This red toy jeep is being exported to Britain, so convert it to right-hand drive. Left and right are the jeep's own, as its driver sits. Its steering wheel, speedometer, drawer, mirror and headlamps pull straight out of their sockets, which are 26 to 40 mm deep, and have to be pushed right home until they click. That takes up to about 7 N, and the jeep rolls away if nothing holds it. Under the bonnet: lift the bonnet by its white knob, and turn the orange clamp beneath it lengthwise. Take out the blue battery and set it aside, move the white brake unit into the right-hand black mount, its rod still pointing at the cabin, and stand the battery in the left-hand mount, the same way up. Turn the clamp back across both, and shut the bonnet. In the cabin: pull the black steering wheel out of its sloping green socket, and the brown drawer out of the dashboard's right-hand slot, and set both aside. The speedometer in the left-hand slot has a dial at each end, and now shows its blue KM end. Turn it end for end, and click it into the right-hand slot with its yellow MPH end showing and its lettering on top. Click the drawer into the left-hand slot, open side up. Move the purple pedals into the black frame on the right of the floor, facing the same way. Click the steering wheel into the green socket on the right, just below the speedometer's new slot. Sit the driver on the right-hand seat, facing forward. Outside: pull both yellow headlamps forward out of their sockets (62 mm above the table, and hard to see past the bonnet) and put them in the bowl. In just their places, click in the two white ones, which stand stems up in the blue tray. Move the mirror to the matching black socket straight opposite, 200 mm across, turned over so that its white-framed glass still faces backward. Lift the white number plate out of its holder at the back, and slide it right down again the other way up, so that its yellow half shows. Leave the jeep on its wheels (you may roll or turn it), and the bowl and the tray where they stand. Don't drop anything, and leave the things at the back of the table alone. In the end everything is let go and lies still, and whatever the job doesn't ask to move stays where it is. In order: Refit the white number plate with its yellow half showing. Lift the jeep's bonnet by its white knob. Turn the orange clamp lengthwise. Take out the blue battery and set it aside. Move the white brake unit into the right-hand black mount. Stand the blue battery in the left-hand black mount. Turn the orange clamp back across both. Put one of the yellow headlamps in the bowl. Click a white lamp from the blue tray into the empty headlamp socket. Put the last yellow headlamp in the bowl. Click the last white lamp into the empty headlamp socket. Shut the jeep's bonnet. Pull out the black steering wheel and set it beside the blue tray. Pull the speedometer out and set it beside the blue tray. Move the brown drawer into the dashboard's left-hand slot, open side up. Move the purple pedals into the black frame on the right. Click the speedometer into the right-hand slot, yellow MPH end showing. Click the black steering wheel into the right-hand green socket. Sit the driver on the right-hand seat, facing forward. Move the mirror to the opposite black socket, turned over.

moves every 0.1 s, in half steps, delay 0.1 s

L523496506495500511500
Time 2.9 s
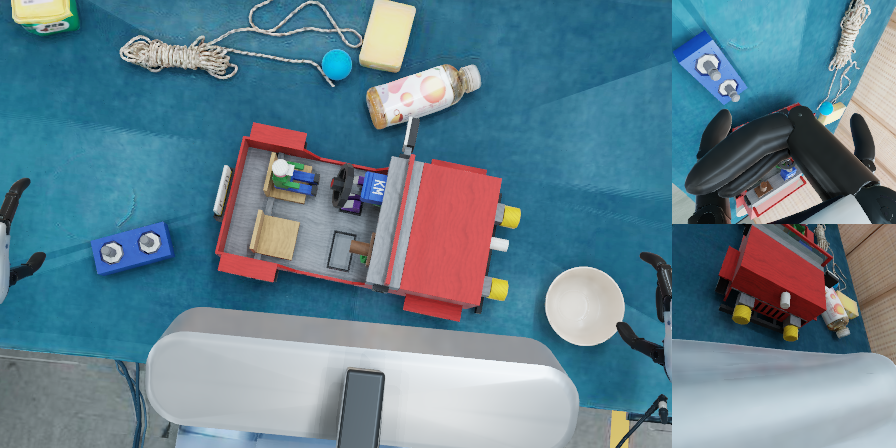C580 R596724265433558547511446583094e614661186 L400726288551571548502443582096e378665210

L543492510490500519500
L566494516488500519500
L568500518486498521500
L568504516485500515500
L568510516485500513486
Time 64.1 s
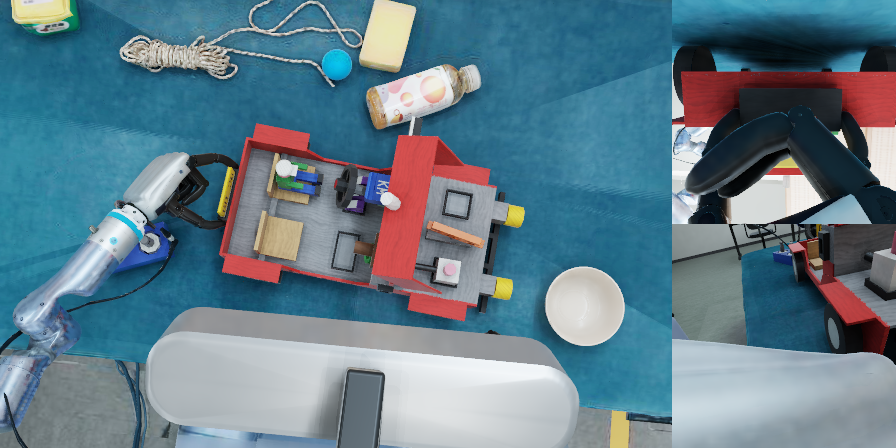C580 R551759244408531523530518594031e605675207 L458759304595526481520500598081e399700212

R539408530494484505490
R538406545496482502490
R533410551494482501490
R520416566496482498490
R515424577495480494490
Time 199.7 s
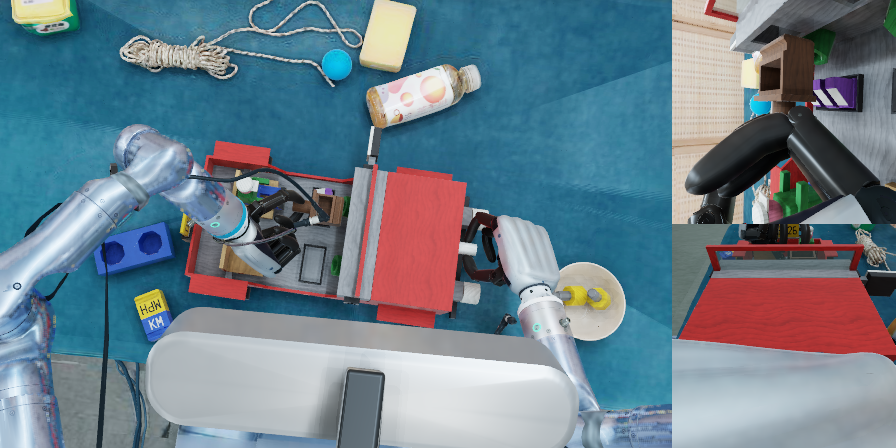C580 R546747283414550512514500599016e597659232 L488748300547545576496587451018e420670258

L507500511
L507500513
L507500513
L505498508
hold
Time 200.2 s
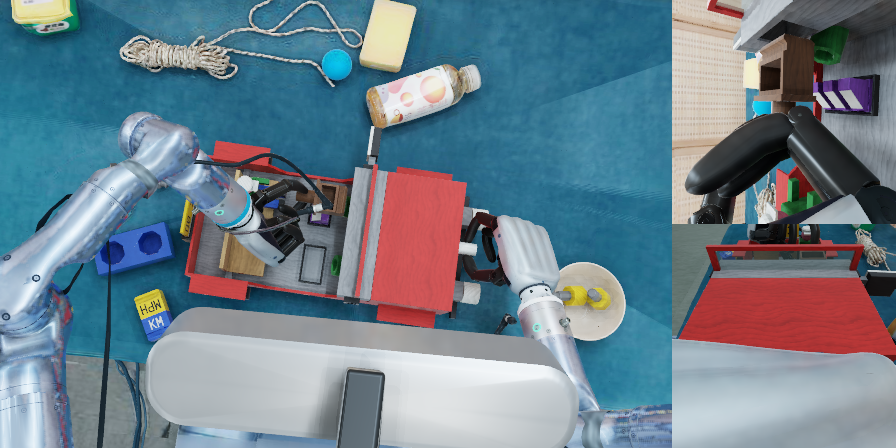C580 R546747283414550512514500599016e597659232 L489748303547545576496587450018e424670260

hold
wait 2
L506500499
L510502499
L512502499
L510500499
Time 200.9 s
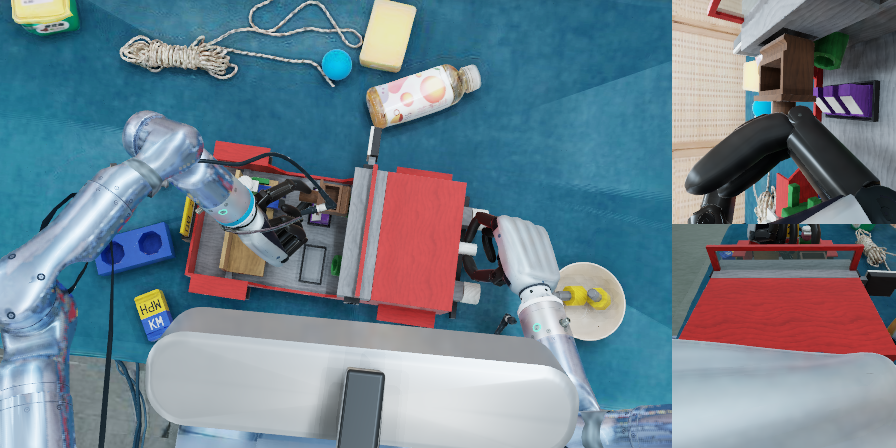C580 R546747283414550512514500599016e597659232 L490748302547546575496587450018e425670260

L508500501
L510500499
L512502499
L516500499
L516500499
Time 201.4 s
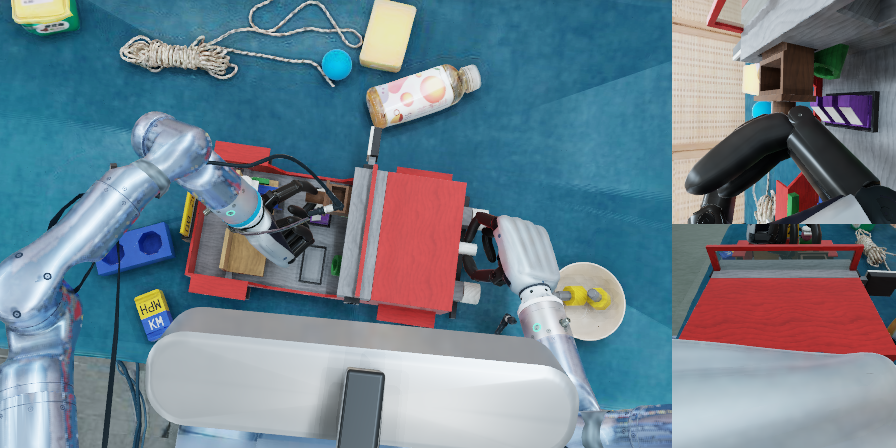C580 R546747283414550512514500599016e597659232 L493748302547546575496587450018e427670260

L516500499
L514500499
L514500499
L516500499
L514500499
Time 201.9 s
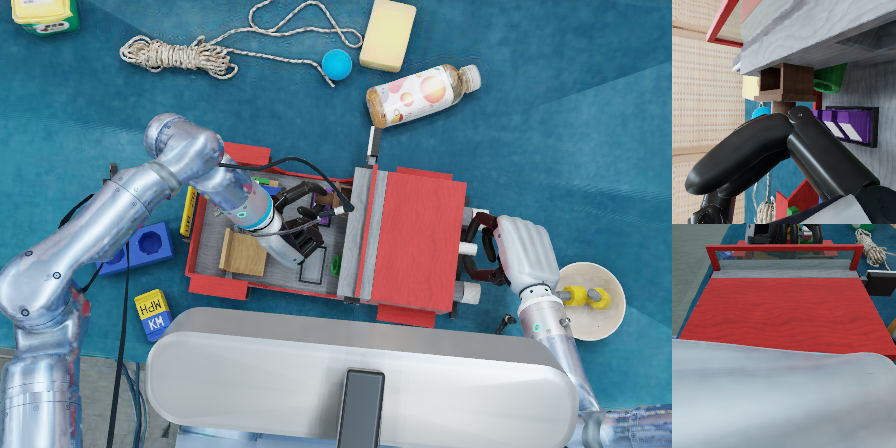C580 R546747283414550512514500599016e597659232 L496748302547546575496587450018e429670261

L512500499
L514500499498500502490
L514502499
L514502497
L516500497
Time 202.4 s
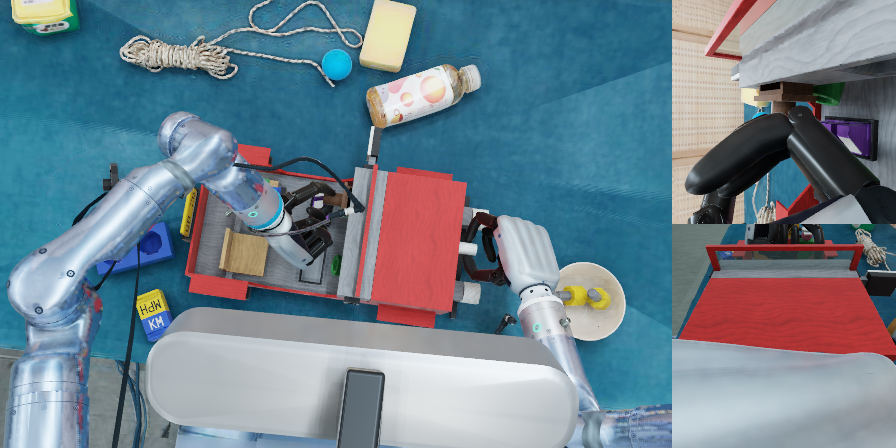C580 R546747283414550512514500599016e597659232 L498749301547547575495586450018e432670261

L514498495502500498490
L512496497
L510498497
L514498497
L518496496500502496490
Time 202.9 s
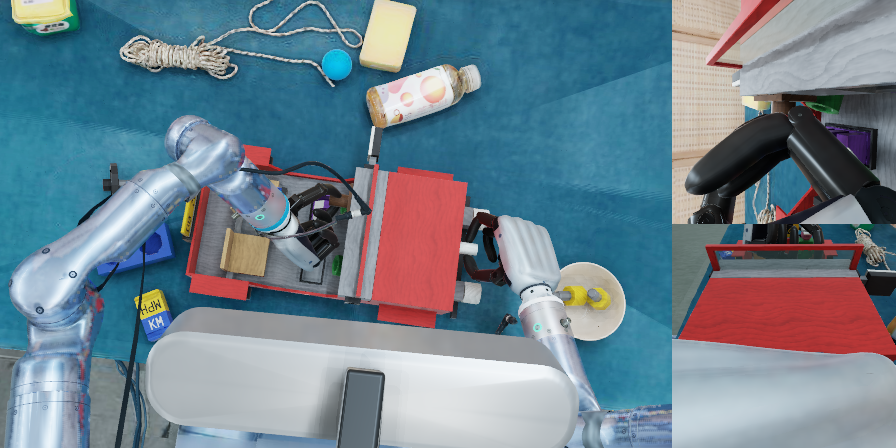C580 R547747283415550512515501599016e597659231 L501748301546546576495586450018e432670261

L522496494499502494490
R494500499 L524494494499502494490
R494500499 L525492492
R492500499 L500500500500500500490
R490500499 L500500500
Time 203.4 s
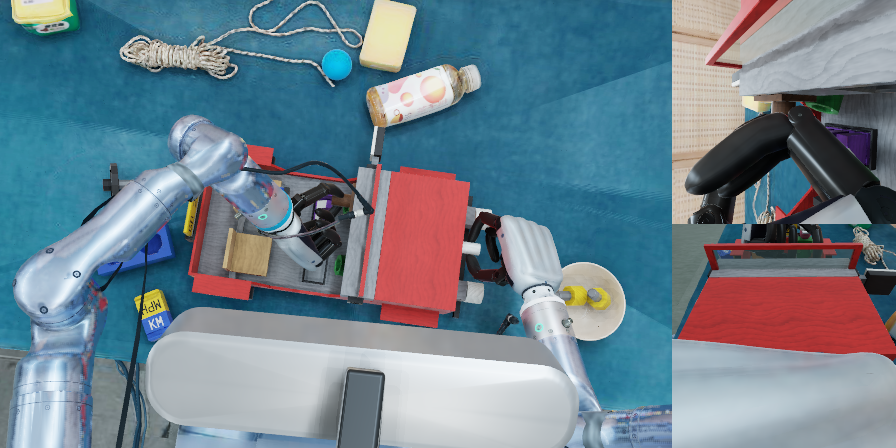C580 R547747283415551513515500599016e597659231 L501748301546546576495587450018e433670261

R490500499
R492500499
R492500499
R492500499 L504498500500500500520
R492500499 L504498500500500500520
R492500499 L502500500500500498516
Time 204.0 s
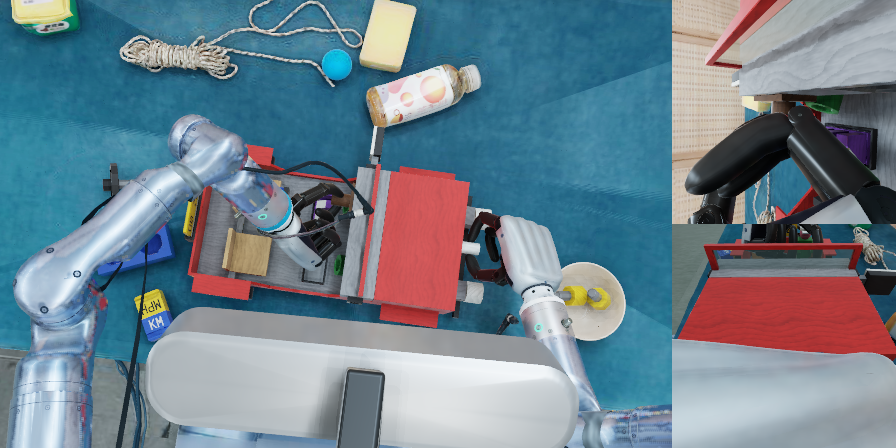C580 R547747283415551513515500599016e597659231 L502748301546546576495586450022e433670261

R494500499 L498502500500500500505
R494500499
R496500498
R496500498 L496502502
R496500498 L475490490500500502534
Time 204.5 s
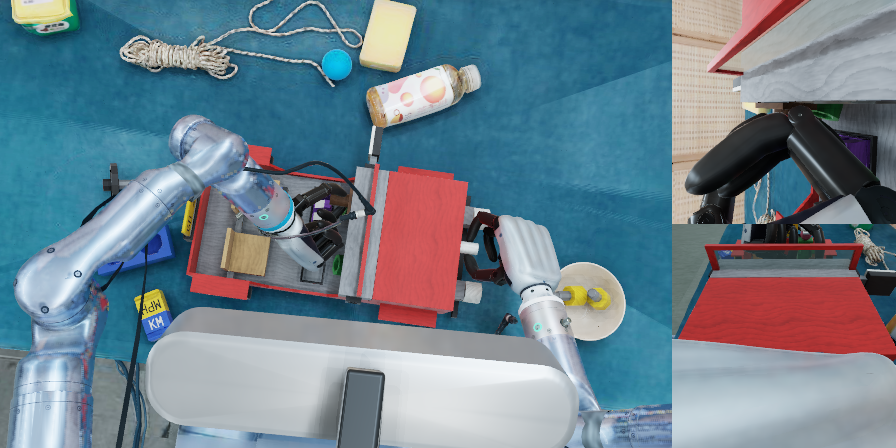C580 R547747283415550513515500599016e597659232 L502748301547546575496586450027e432669261

R496500498 L456478476502502502534
R496500498 L464442477511512505519
L482410482519522508506
L497404486523528510500
L497416490523532512500
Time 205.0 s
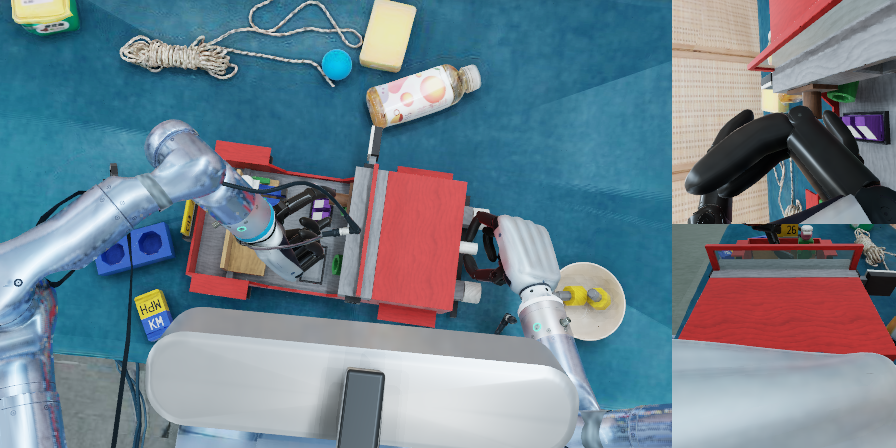C580 R546747283415550513515500599016e597659232 L497733295555541573486591460057e423660261

L496442496523532514500
L492464499521530514500
L490486501521530514500
L488496503522532516500
L488500505520532516500
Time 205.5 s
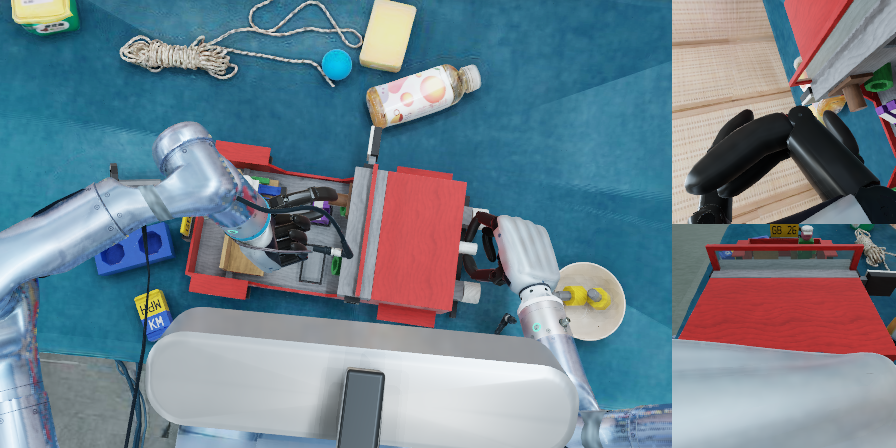C580 R546747283414550512515500599016e597659232 L496724294570535562467593485058e423651262

L488498505520530516500e508496501
L488500505521530514500e504498502
L492500501519532514500
L490500503519530514500
L490498505521530514500
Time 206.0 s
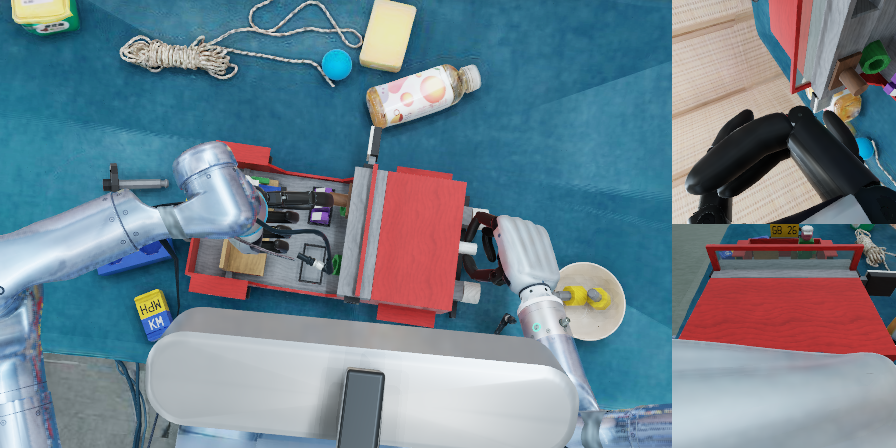C580 R546747283414550512515500599016e597659232 L494724294580535548455589509058e425649262

L490500505522532516500
L492498505521532514500
L492498505521530514500
L491498507521530514500
L492498505519532514500
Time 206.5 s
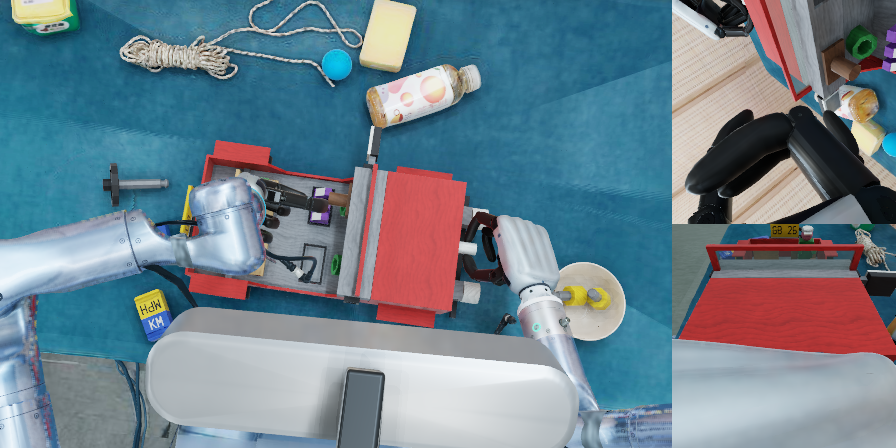C580 R546747283414550512514500599016e597659232 L491724295587539529451577541058e426645262

L490498505519532514500
L492500505521532514500
L492500505521530514500
L492498505521530514500
L492498505521532514500
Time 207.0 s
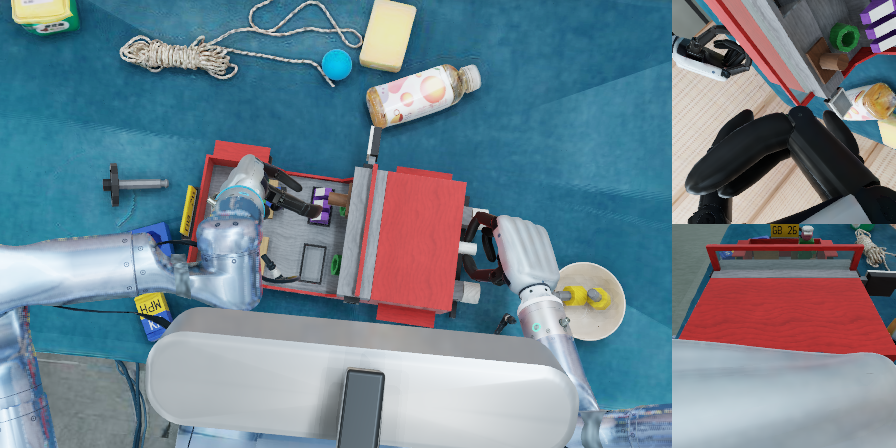C580 R546747283414550512514500599016e597659232 L489724296587547513457562566058e426642262

L492498503519532514500
L492498503519532514500
L490498505521532514500
L490498505521532514500
L490500503519532514500
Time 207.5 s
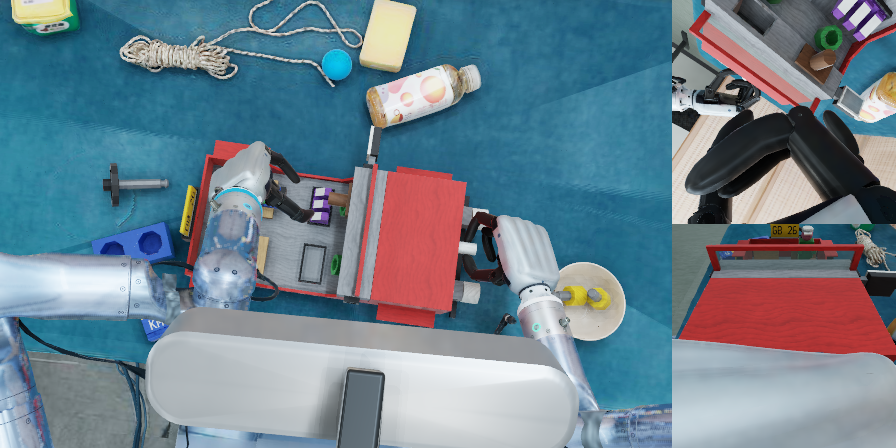C580 R546747283414550512514500599016e597659232 L488724297582557497473543586058e425641261

L492500503519530514500e488506497
L494512505519530514500e492518501
L499524506521530514500
L509548507519528512500
L519564506515528509500
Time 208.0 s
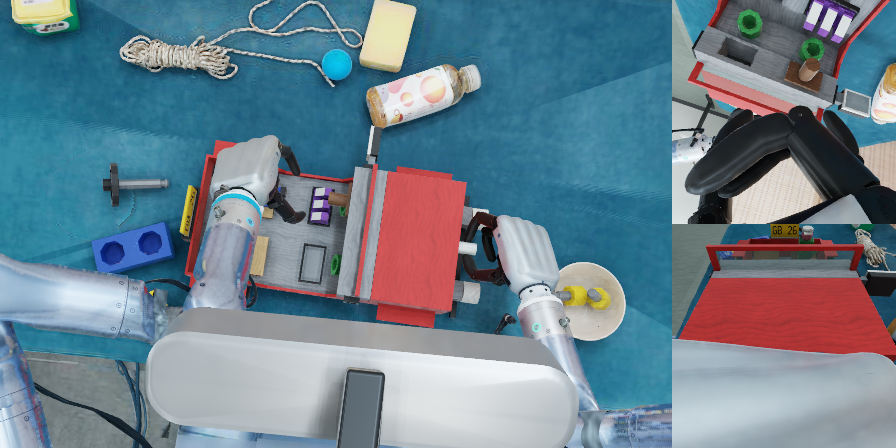C580 R546747283414550512514500599016e597659232 L487728298572568488494524597058e424645261

L516560504511522507500
L517560508511516507500
L519562510511514505500
L518560504506512503500
L514548505506510503500
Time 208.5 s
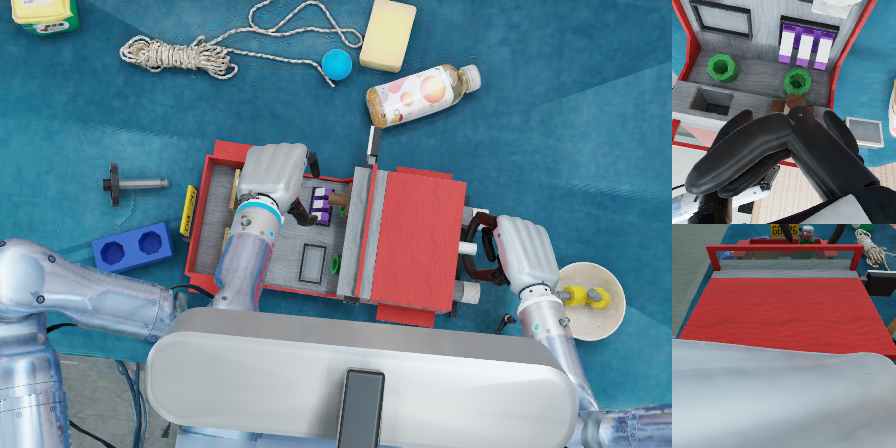C580 R546747283414550512514500599016e597659232 L492742300566573484507516599058e428657263

L508528503504506502500
L506524501502506502500
L507524505502504502500
L506524503502504502500
L506520501502504502500
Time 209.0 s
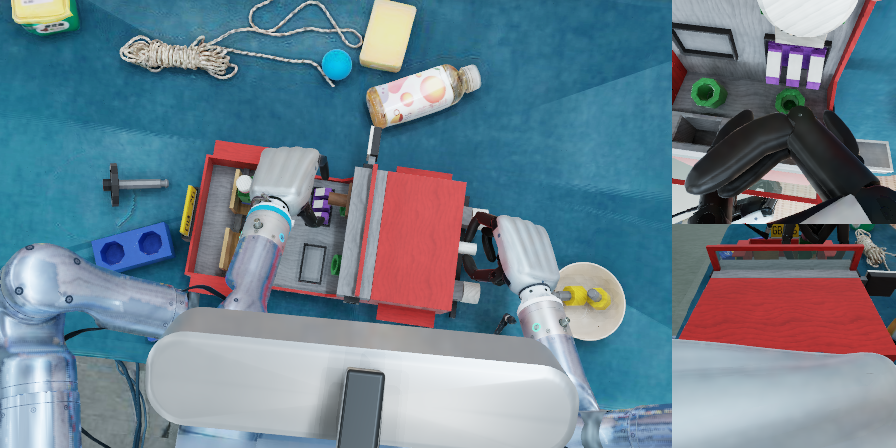C580 R546747283414550512514500599016e597659232 L494750301564575482512513598058e430663262

L504516502502504500500
L504516502502504500500
L502516502
L504516502502502502500
L502512502
